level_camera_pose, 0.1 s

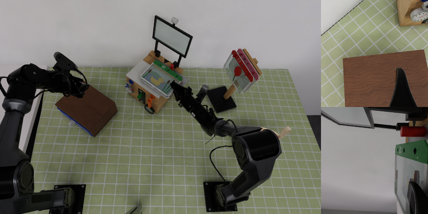R 104 663 427, -63 -5 78, -3 100 4, 4. L -242 609 383, 44 76 48, 78 -5 -62, 30. Camera 851, 7 90 44, 100 -7 0
R526666357437495578497600504004 L440652346544576548578495438030

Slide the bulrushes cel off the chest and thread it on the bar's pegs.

R526666357437497578499600503000
